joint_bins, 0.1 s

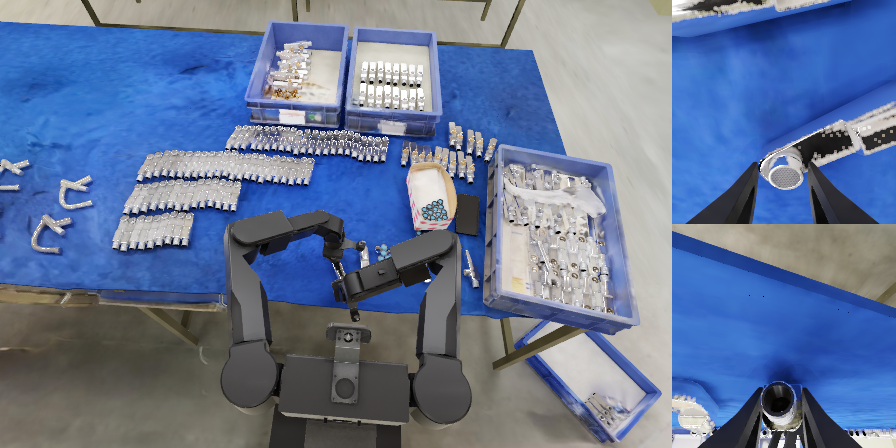R joints -86 7 115 -112 15 68 28, 368 10 21, 48 16 -86, -32 95 0, 27. L joints 86 -16 -111 69 81 -41 -63, 472 54 28, -9 -2 -100, -99 9 9, 36. Camera -111 19 1220, 52 3 -86, 7 -100 1

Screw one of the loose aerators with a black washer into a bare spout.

128 128 128 128 128 128 128 44 128 128 128 127 128 127 128 90
